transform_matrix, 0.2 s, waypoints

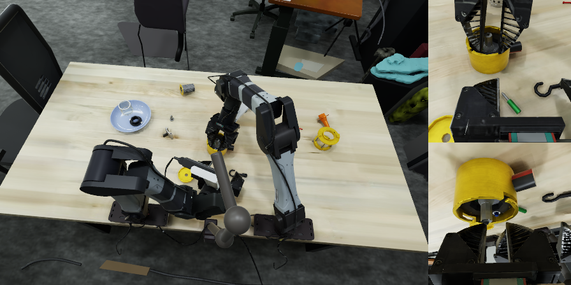R 268 4 67, -46 24 -85, -50 -87 3, 29. L 176 -27 66, 89 -31 -35, -33 -94 1, 93. Camera -170 -8 846, 50 3 -87, 9 -100 2
right matrix: 0.734 -0.498 -0.463 0.268 -0.440 -0.867 0.235 0.004 -0.518 0.031 -0.855 0.067; gripper: 0.029
left matrix: 0.328 -0.329 0.885 0.176 -0.107 -0.944 -0.311 -0.027 0.939 0.007 -0.345 0.066; gripper: 0.093

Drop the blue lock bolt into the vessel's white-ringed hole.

right matrix: 0.741 -0.493 -0.456 0.269 -0.433 -0.870 0.236 0.003 -0.513 0.023 -0.858 0.070
left matrix: 0.328 -0.330 0.885 0.176 -0.108 -0.944 -0.312 -0.027 0.938 0.006 -0.346 0.065
